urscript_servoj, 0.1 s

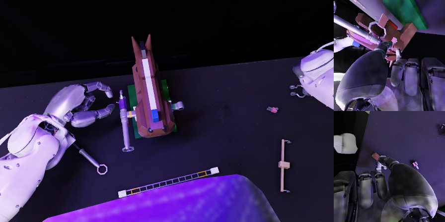R joints 104 -34 -68 53 -70 9 -9, 536 -482 45, -22 -44 -87, -95 31 9, 0, tips -41 -89 187, -40 -96 192, -27 -77 97, -7 -80 92, 12 -87 82. L joints 43 -45 36 80 -89 -8 11, 529 117 140, 16 -81 -56, 99 12 11, 19, tips -45 77 188, -43 109 193, -27 81 96, -7 82 90, 12 88 79. Camera 173 13 798, 42 -6 -91, -13 -99 0
servoj([1.8157, -0.5958, -1.1897, 0.9291, -1.2260, 0.1602, -0.1554]) # right
rq_move(255) # right
set_thumb([-0.041, -0.089, 0.187]) # right
set_index([-0.040, -0.096, 0.192]) # right
set_middle([-0.027, -0.077, 0.097]) # right
set_ring([-0.007, -0.080, 0.092]) # right
set_little([0.012, -0.087, 0.082]) # right
servoj([0.7521, -0.7801, 0.6315, 1.4009, -1.5550, -0.1353, 0.1946]) # left
rq_move(203) # left
set_thumb([-0.045, 0.077, 0.188]) # left
set_index([-0.043, 0.109, 0.193]) # left
set_middle([-0.027, 0.081, 0.096]) # left
set_ring([-0.007, 0.082, 0.090]) # left
set_little([0.012, 0.088, 0.079]) # left

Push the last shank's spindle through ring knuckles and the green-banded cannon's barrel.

servoj([1.8072, -0.5923, -1.1975, 0.9213, -1.2396, 0.1453, -0.1686]) # right
set_thumb([-0.041, -0.088, 0.188]) # right
set_index([-0.040, -0.095, 0.192]) # right
rq_move(195) # left
set_index([-0.043, 0.109, 0.192]) # left
